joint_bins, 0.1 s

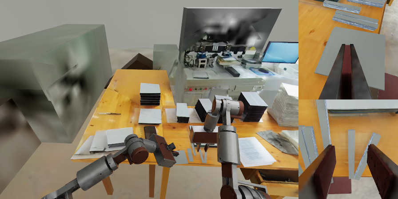R joints 139 -101 -75 -72 -22 118 -10, 533 -284 41, 0 -1 -100, -3 -100 1, 34. L joints -113 -104 147 -80 -23 55 13, 507 -141 33, 24 -72 -65, -95 -31 0, 0. Torso joints 28. Base. Camera 55 0 710, 82 0 -58, 1 -100 0

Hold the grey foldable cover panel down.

128 131 124 128 132 129 131 59 127 129 130 129 127 127 127 0 128 128 128 128
